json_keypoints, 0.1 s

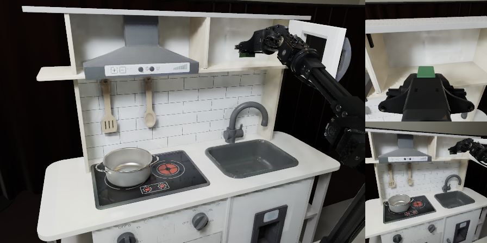R 364 -95 314, 97 -18 -17, -19 -98 -2, 26. Camera -188 335 385, 84 -39 -37, -41 -91 3
{"arm": {"points": [247.7, -72.8, 334.3, 368.3, -72.2, 314.4, 359.7, -117.1, 313.5]}}

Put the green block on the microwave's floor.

{"arm": {"points": [289.7, -89.5, 327.2, 407.9, -104.0, 309.0, 403.8, -123.6, 308.9]}}
